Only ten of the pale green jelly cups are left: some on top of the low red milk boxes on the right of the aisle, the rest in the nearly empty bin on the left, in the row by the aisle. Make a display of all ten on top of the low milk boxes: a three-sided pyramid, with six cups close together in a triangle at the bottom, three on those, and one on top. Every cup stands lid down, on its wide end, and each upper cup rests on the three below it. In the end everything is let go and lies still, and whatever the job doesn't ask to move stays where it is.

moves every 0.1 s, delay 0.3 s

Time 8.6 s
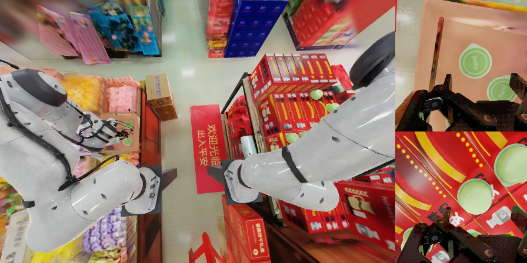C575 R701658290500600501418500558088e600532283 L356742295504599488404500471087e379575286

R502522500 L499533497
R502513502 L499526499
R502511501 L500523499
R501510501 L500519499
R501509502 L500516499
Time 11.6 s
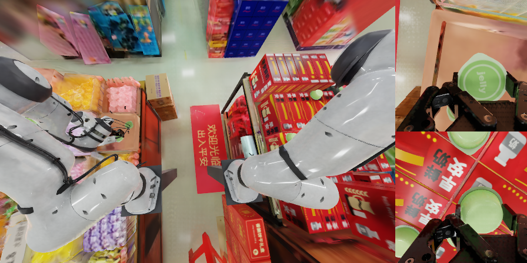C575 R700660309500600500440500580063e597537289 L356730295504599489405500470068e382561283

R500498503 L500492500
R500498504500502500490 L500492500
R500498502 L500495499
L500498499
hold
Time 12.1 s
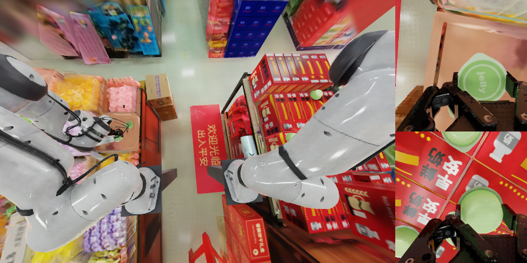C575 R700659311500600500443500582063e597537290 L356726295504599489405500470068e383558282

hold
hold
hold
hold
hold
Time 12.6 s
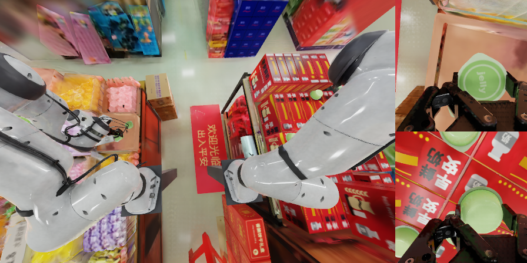C575 R700659311500600500444500583063e597538290 L356726295504599488405500470068e383556282

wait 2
R500510499 L509495502500497497490
R500520499 L519489504501493495490
R501523499 L528483507501491493490
R502518501 L529482506502491492490
R501510502 L530486507501491492490
R500510501 L529487509501491492490
R501510500 L530487508500491492490
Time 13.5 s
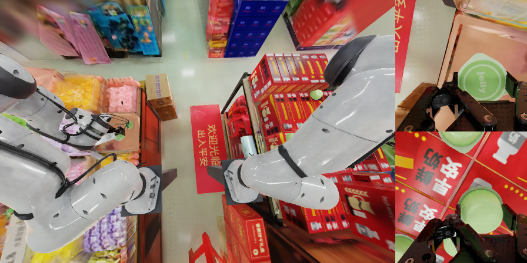C575 R700666310500600499444501583063e599541292 L364721296512599489408507461068e383552280

R501508501 L531486510501490492490
R501505501 L530486509501490492490
R501504501 L530487509500491491490
R501503501500500500525 L530487510499491491490
R501502501500500500525 L529486511499491492490
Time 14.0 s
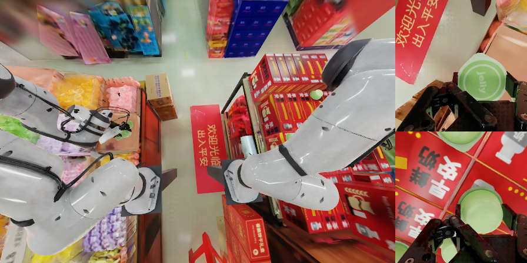C575 R700670311500600500444500583063e600543293 L379715301527596493418519446068e383546275

R500500500500500500525 L529486510500491492490
R500500500500500500517 L530486508499491491490
R496488501500500500496 L529487509499492491490
R493475502500500500491 L529487510498492492490
R481469504500499503494 L530487511498491492490
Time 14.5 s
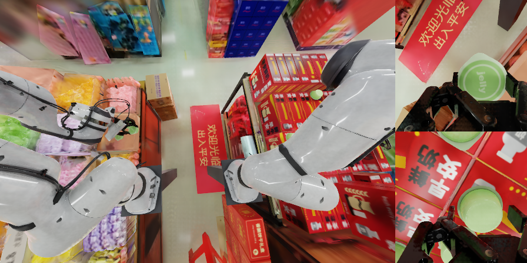C575 R700671311500600500444500583084e600543293 L394709306542590496432529433068e383543272

R473474505500498506500 L530486509498492491490
R482488502499498504500 L517491506499495495490
R482492503499498505500 L516491506499495495490
R474493505499498507500 L524489508498493493490
R465490509499497509500 L532486510497492491490
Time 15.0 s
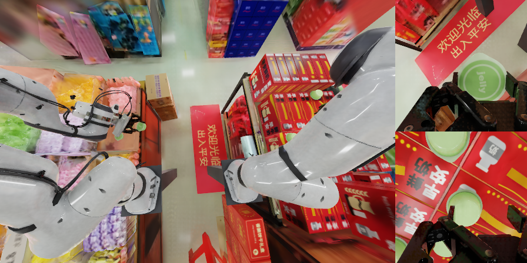C575 R693660313495600500442497581079e596536289 L409703310556583499447535423068e384541271

R466492509499497508500 L528487510497492492490
R466497507499497508500 L529486510497493491490
R468498507500497508500 L529486510497493491490
R466496508500497509500 L529487510496493491490
R467496508500497509500 L529488510496492491490
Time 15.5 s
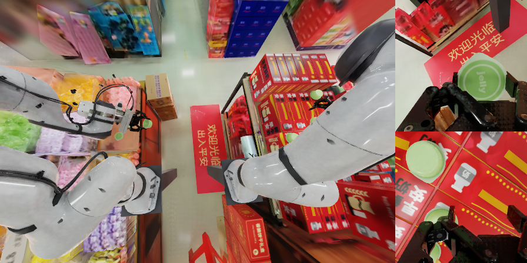C575 R679657317482598499439490578079e592531286 L422698314566575502462536415068e384540271

R467496508500496508500 L529488511496493490490
R466497508500496508500 L528488511496493491490
R466496508500497508500 L528487512496494491490
R467497508500497508500 L529487511496494491490
R467497508500497508500 L529487511495494490490
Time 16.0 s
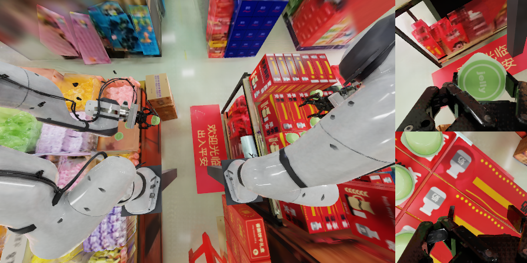C575 R661655322467594498436479574079e590528284 L437692319577564505479533408068e384541271

R466497509501497509500 L528488511495494490490
R467497509501498509500 L529488512495494491490
R468497509501498509500 L529488511495494491490
R467497509501497508500 L529488511494495491490
R467496509502497508500 L528488511494495490490
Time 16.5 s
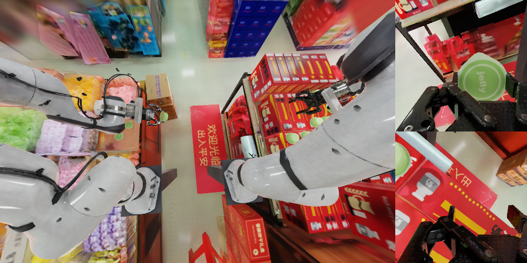C575 R642653327451587496437468570079e588526283 L454685324587549508495525403068e383545274

R467496508502498508500 L528488512494496491490
R467497508502498509500 L529487511495496491490
R467497509501497509500 L529487512494496491490
R467497510501497509500 L529487512494496490490
R468497509502498509500 L528488512494496490490
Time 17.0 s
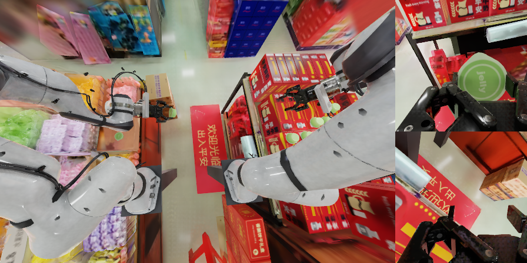C575 R625652332438578495439456566079e587526282 L469679328593535510505513401068e383549277

R468498509502498509500 L528488512494496490490
R468498508502498508500 L528488511494497491490
R467498510502498508500 L529487511494498490490
R467498509502498508500 L529487512493498490490
R467498508502498509500 L529488512493497490490
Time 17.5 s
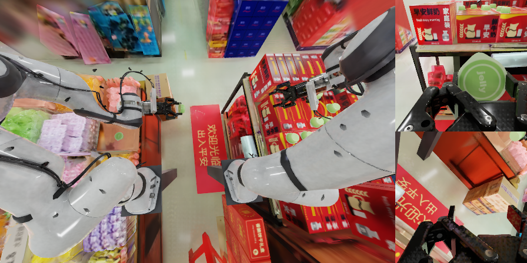C575 R607650337426567494444445562079e586526283 L484672333597519512512499401068e384556282

R468498509502498509500 L528488512494498491490
R468498510502498509500 L529487512494498490490
R468498510502498509500 L528487513493499490490
R468497510502498509500 L528488512493499490490
R468498509502499508500 L528487512494499491490
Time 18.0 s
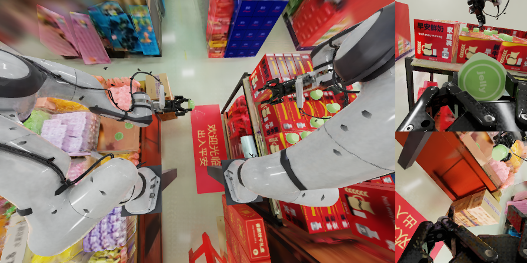C575 R590648342417555494452434558079e585528285 L499666338599503513513483402068e386564287

R469498509502499508500 L528487512494499490490
R467498508502499509500 L529487512493499490490
R467499508502499509500 L528488513493500490490
R468499508502499509500 L528487513494500490490
R468499508503499509500 L528486513494501490490
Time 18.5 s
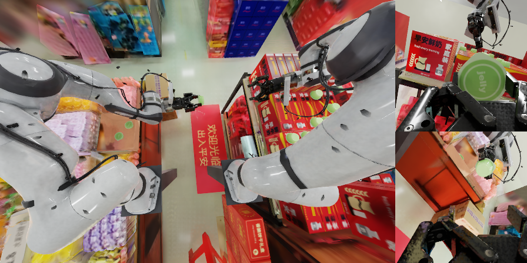C575 R574646346410543493460426554079e584530288 L513661342598489513509469405068e390572292

R481500505502499505500 L516493508496500494490
R484502503501500504500 L514493508497500495490
R483500503501500504500 L513490508496500494490
R478501503501499505500 L518490509496500494490
R487503502 L512497506498499497490
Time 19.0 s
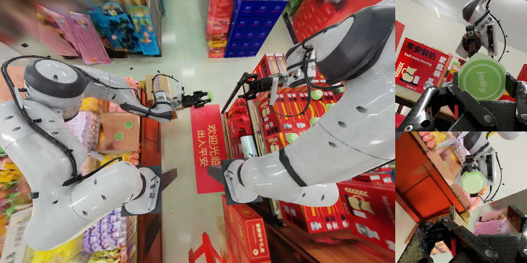C575 R560646350405530493470419550079e583533292 L526656346596475514502458409068e396582297

R491502501 L507494506499499497490
R492501500 L505493505498500496490
R488502499 L508494506498500496490
R490502500 L509496505
R492501500 L506495505499500498490
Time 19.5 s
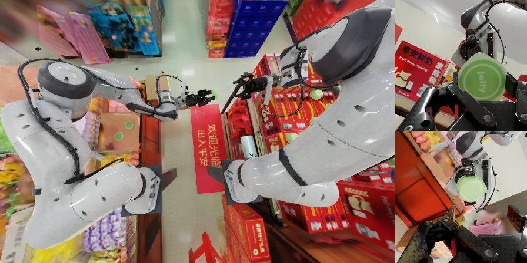C575 R553646351404526492474417549079e582534293 L531653348594469514498453412068e399585299

R493501500 L505495505498500497490
R492502499 L505496505499499497490
R492502499 L506496504499499498490
R495501499 L503496504
L501496503
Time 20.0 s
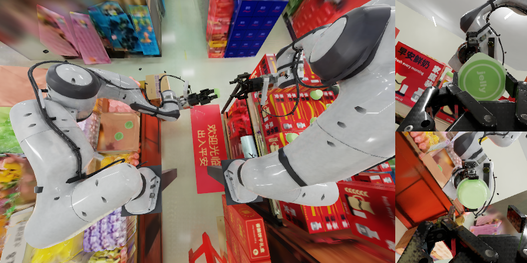C575 R549647351404526492474417549079e581534293 L535652349593466514495450413068e401587300

L500498503
L500498502
L500498502
L500498502
L500498502
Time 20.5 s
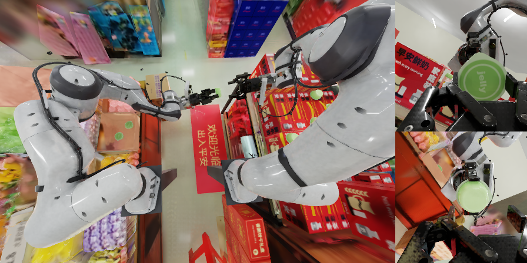C575 R547647350404526492474417549079e580533293 L536651350592465514494450414068e402588300

hold
hold
hold
hold
R490504499
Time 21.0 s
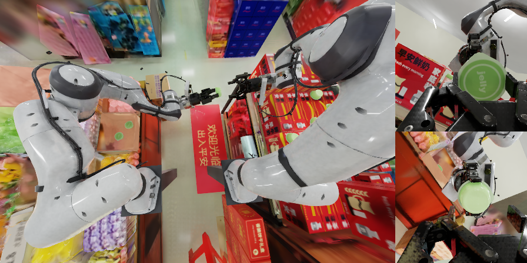C575 R547647350404526492474417549079e580533293 L536651350592465515495450414068e402588300

R481507499500500501500
R482507499
R487506500
R490504500
R488505499
R488505499
R492503500
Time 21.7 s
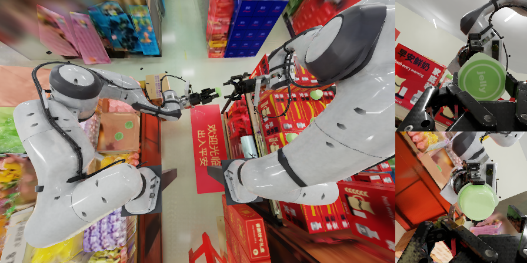C575 R540650350404525492474417549079e578533293 L536651350592465515495450414068e402588300

R494502500
R495502500
R494502500
R493503499
R494503499
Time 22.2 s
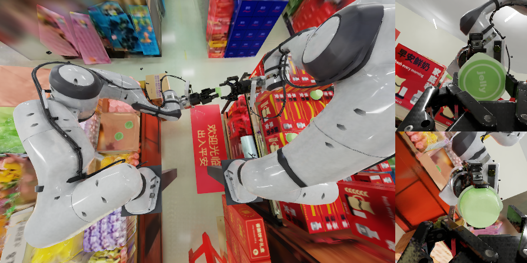C575 R535651350404525492474417549079e577534294 L536651350592465515495450414068e402588300

R497502500500500500460
R499500501500500500460
R500500501500500500460
R500500500500500500460
R500500500500500500460
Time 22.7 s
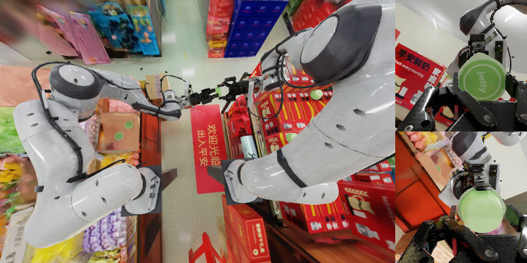C575 R533652349404525492474417549070e576534294 L536651350592465515495450414068e402588300

R500500500500500500460
R500500500500500500460
hold
L500500500500500500519
L500500500500500500519
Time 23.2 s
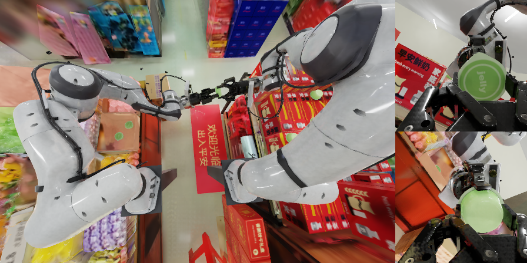C575 R533652349404525492474417549063e576534294 L536651350592465515495450414068e402588300

L500500500500500500519
L500501500500500500512
R513498501 L488505498
R525495501 L477510496
R535494500501499499490 L466512494503499503500
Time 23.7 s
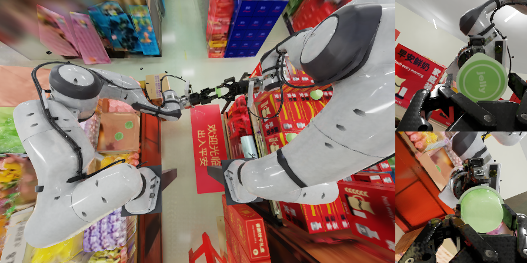C575 R533652349404525492474417549063e577533294 L536650350592465515495450414087e400588300

R536495498502499497490 L466512494505499507500
R534498497503498494490 L468511494506499510500
R534498496503498493490 L470512494506498511500
R536499496503498492490 L469514494507498511500
R536501495503499492490 L468514494507498511500e492474491
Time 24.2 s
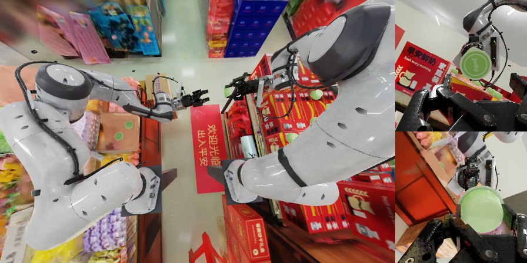C575 R547650349405529493471417547063e580533292 L523656349594471515500454411087e395584297

R535501495504498492490 L468512495507499512500
R534501494504498493490 L469513494506499512500
R535502494503498493490 L469513495506499511500
R536503494503498492490 L468514495507499511500
R535502495503498492490 L468514495507500511500
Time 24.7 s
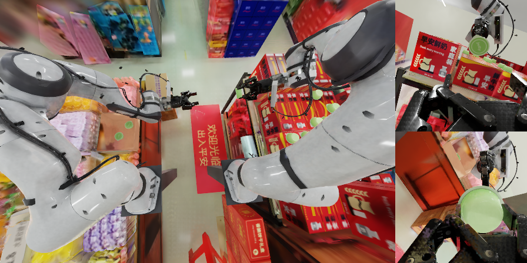C575 R565651348410543493458419541063e583530288 L506663347598489516512467406087e391571293

R534501495503498492490 L469513494507500511500
R535502494503498493490 L470513494507501511500
R536502494503497493490 L469513495507501511500
R535501494503497493490 L469512495507501511500
R535502495503498492490 L468513495506501512500
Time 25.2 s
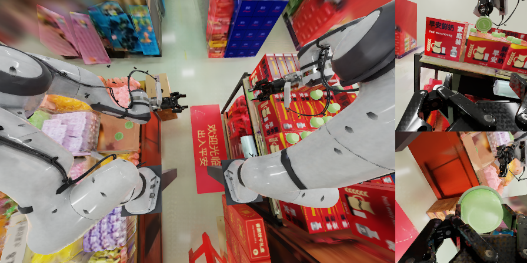C575 R585652345418557494445424534063e585528285 L488672344598510517519484403087e388561288

R535502494503498492490 L468514494506502512500e504484495
R536502494502497492490 L469513496507502511500
R536501495502497492490 L469513496507503511500
R535502495502497492490 L469515494506503511500
R535503494503497493490 L468514495506503511500
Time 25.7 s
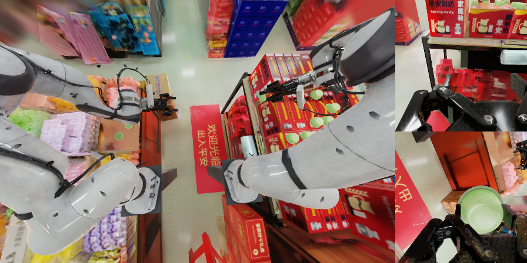C575 R604653342427568495434430528063e588527284 L471679343594528518518501402087e388553284

R536503494503497493490 L469513495506503511500
R537503495502498492490 L469514495506503512500
R536503495502497492490 L469513496506504512500
R535503495502497492490 L469513496506504511500
R536503494502497493490 L469514495505504511500
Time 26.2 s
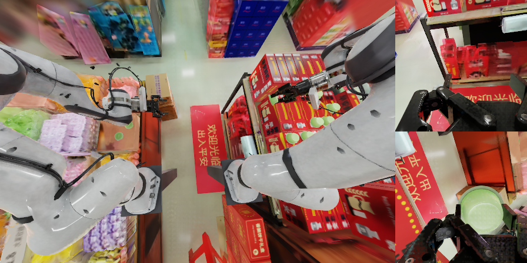C575 R620654340436577496424438522063e590528283 L456686340588544517512515402087e388549281

R536503494502497493490 L468514495505505511500
R536503495502497492490 L468513495505505512500
R536503496501497492490 L468513497505505512500
R536503495501497492490 L469514496505505511500
R537503495501496492490 L470514496504506511500
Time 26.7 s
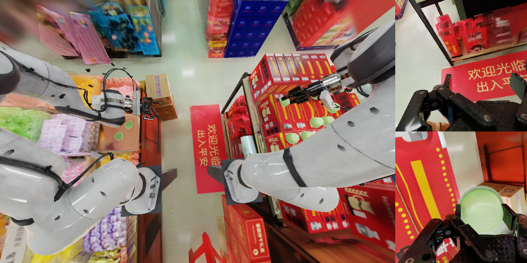C575 R639655337448585497416449516063e593529282 L438693338579560517501527404087e389546280

R537503494502496492490 L468514497504506511500e505500504
R535502495502497493490 L468514497504506512500
R536502495502497493490 L469514497504506512500
R537503494501497492490 L468514496504506511500
R537503495501497492490 L468514496503506511500
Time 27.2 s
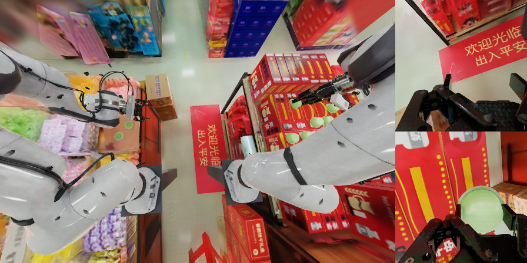C575 R659656335462592498408462509063e597531283 L420701336565575516483534408087e389546280

R536503495501496492490 L467516497503507511500
R536503495501496492490 L469516498503507511500
R536503495501497492490 L469515498503507511500
R536503495501497493490 L467515497503507511500
R537502495500497493490 L468515497502507511500
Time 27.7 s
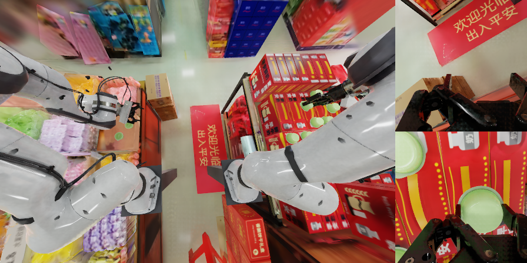C575 R676657332474597498403474503063e600534284 L404707334551585515467535412087e389547281

R537502495500497492490 L468515497502507511500
R533502496500497492490 L471514498501507511500
R527503496501497494490 L476512498501506509500
R523502496500497496490 L481510500501505507500
R514501499 L489506500500502504500
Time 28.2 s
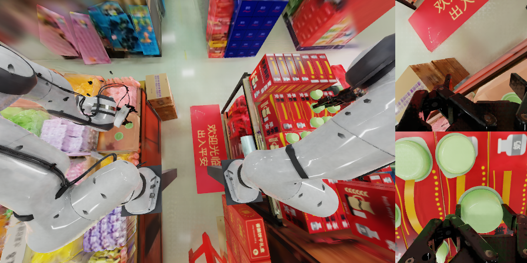C575 R695658330490599499401490497063e605538285 L386715331533593513448530420087e388551283

R511501500500499498490 L491505500500502503500
R510501499500499497490 L490505501500503503500
R513502497500499497490 L489506501500503503500
R510502498 L492506500500502503500
R509501499500499498490 L493505501500502503500
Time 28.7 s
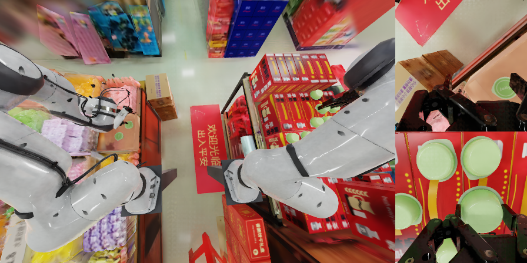C575 R703658329495600500400495494063e608540285 L379718331525596513441526423087e388554284

R509501500 L494504500500502503500
R508501499500499498490 L493504501
R509502498 L493504501500501502500
R506501499 L496504501
R503501500 L499502501
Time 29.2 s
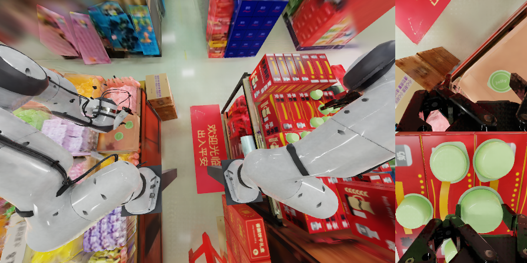C575 R707659328498600500400498493063e609541285 L375720330521597512438523425087e387555285

hold
L500500502
hold
hold
hold
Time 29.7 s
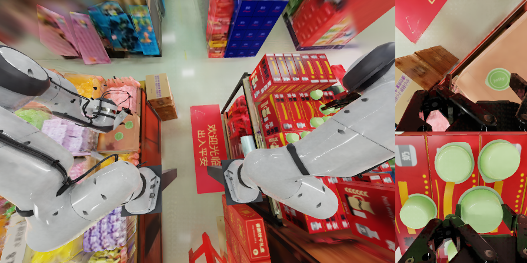C575 R708659328499600500400499492063e609542285 L374721330521597512437522425087e387556285

hold
hold
hold
R500510500
R500520500
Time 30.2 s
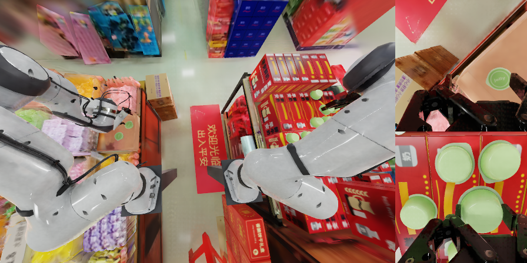C575 R709659328499600500400499492063e610543285 L374721330520597512437522426087e387556285

R501523500
R501517501
R500509501
R500508501
R500509501
R501508501
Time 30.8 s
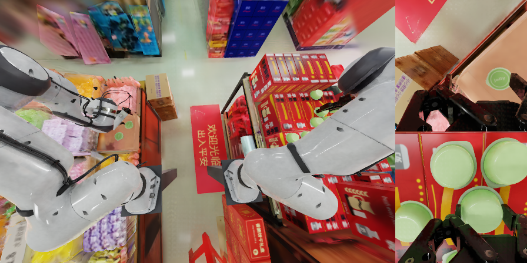C575 R708667328499600499400499493063e612546287 L374721330520597512437522426087e387556285

R501504501
R501503501
R500502501501500499526
R500502501501500499526
R500501500500500499526
